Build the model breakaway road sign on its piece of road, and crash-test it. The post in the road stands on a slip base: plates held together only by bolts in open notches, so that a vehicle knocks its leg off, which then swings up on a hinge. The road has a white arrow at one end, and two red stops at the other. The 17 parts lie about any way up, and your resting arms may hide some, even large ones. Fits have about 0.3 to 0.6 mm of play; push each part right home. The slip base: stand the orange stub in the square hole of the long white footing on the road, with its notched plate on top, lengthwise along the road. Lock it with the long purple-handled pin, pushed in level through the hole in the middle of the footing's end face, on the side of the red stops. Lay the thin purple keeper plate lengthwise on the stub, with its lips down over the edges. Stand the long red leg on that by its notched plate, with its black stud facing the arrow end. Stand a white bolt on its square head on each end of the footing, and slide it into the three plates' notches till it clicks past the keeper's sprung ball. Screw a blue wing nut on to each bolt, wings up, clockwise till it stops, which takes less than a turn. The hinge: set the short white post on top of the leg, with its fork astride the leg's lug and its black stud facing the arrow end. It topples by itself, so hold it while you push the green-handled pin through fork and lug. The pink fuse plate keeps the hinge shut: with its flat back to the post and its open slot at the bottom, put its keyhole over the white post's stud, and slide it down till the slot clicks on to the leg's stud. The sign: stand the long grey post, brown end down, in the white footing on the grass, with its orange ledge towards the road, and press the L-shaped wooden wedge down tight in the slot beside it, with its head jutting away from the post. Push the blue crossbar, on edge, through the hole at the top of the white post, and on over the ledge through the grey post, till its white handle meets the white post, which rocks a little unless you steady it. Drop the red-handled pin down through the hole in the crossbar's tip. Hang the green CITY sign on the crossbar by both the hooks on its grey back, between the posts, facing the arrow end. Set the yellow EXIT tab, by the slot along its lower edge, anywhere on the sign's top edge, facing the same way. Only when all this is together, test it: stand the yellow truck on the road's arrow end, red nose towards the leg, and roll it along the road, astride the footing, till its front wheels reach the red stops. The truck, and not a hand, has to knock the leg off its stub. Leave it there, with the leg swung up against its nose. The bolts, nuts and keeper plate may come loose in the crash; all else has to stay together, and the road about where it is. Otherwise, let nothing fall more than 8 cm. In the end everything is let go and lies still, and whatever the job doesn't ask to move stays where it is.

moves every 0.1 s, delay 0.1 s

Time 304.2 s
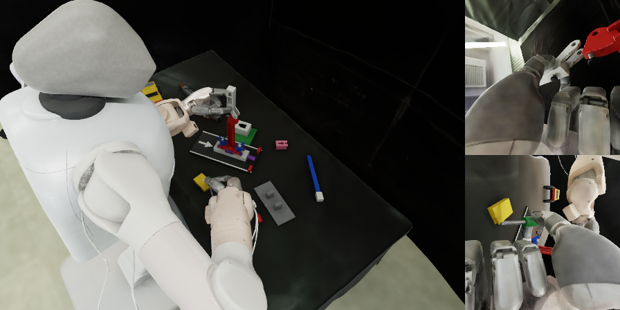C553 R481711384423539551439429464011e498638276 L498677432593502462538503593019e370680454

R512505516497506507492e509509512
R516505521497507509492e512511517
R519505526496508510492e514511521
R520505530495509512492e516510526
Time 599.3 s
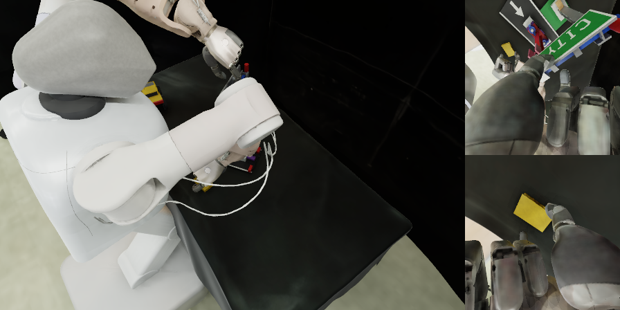C553 R474731397473587542585501553054e508615360 L497658444514596523594494467021e395590468

R497509504e502511500
R498506503e503509498
R499504502
R499505503
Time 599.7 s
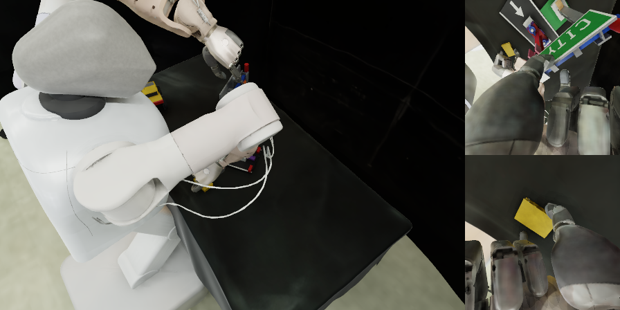C553 R473734398473587542585500553054e508618360 L497658444514596523594494467021e395590468

R499506501500500500493
R500505500500500500493
R501503500501500499484
R501502500501500499487
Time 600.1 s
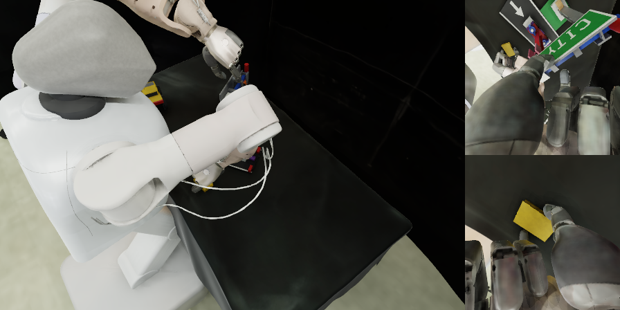C553 R473736399473587542585500553044e508620361 L497658444514596523594494467021e395590468

R501501500500500500484
R500500501500500500484
R500499500500500500484
R501497500
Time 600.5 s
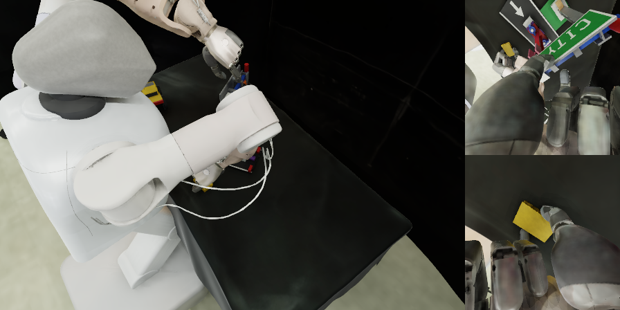C553 R473736399473587542585500553040e508620361 L497658444514596523594494467021e395590468

R500491500
R500487500
R501486500
R500490500
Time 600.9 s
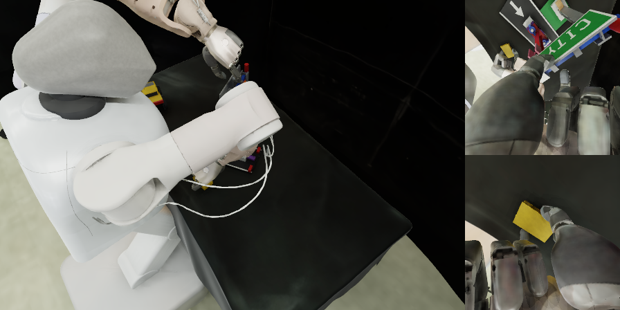C553 R473732399474587542585500553040e508617360 L497658444514596523594494467021e395590468

R500496500
hold
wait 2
L501496501502501498500e498499499
L503486504508504493500e492495499
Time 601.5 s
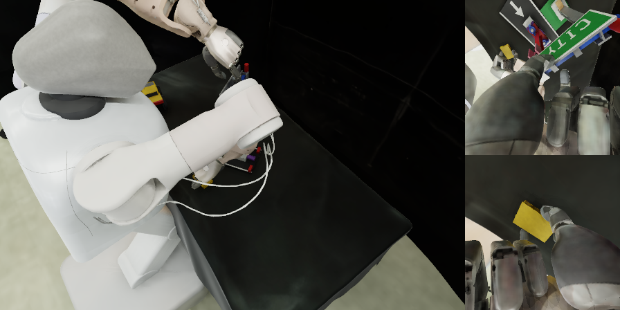C553 R473730399474587542585500553040e508615360 L497658444514596523594494467021e395589468

L506472507515507486500e485492498
L507459506520510481500e479490497
L506451501523513478500e475489496
L504448495522514478500e475491495
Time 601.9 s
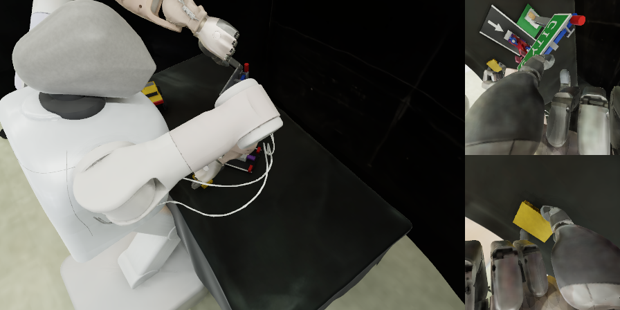C553 R473730399474587542585500553040e508615360 L499644446539582542586483452021e388586467

L501451491520513480500e476493496
L499460489516510483500e481495496
L499476492510506490500e488497498
L499491497504503496500e496499499
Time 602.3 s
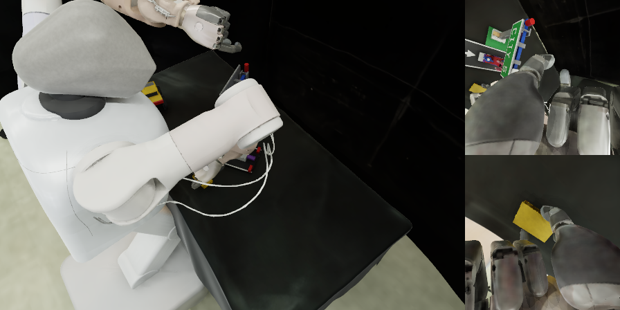C553 R473730399474587542585500553040e508615360 L499626442566555552571478433021e380583465

L500498499
hold
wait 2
R502500500500499499490e500500500
R506500499502497498490e501499498
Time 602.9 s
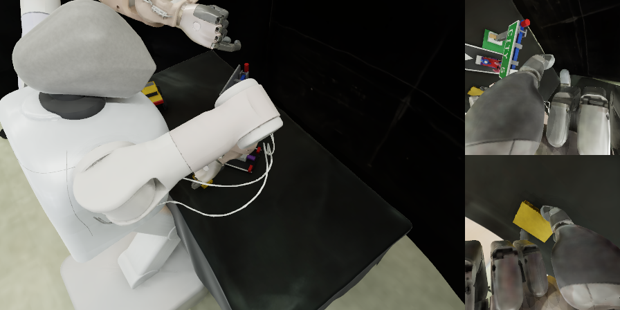C553 R473730399474587542585500553040e508615359 L499625442568553552570478432021e379583465

R511500499504494496490e502498495
R515500499505492494490e503497493
R520500499506490492490e504496491
R524499499507489491490e505496488
